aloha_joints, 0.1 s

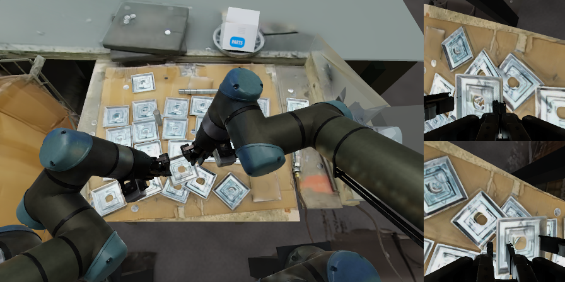R joints 103 -95 128 -123 -72 -2, 327 -6 121, -8 31 -95, -25 91 32, 19. L joints 43 -105 151 -163 -103 -65, 303 82 110, 12 -47 -87, -23 84 -48, 2. Camera 74 1 752, 44 -8 -89, -10 -99 4
[0.747, -1.826, 2.629, -2.844, -1.806, -1.140, 0.03, 1.796, -1.659, 2.241, -2.147, -1.250, -0.030, 0.22]

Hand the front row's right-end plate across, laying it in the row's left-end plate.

[0.808, -1.870, 2.676, -2.841, -1.831, -1.098, 0.00, 1.775, -1.613, 2.160, -2.091, -1.280, -0.168, 0.23]
